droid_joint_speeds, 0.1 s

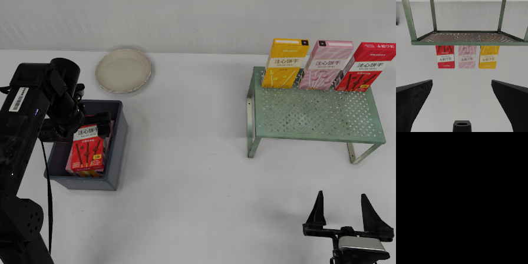R joints 1 1 0 10 4 -1, 248 -310 165, 99 -4 10, 4 100 0, 88. L joints 0 115 115 -87 0 -9, 391 305 129, 2 1 -100, -17 99 0, 88. Camera 62 -6 784, 48 3 -88, 4 -100 -1

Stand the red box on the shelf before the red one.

[0.00, 0.00, 0.00, 0.00, 0.00, 0.00, 0.00, 0.01, -0.02, -0.04, 0.02, 0.00, 0.01, 0.00]
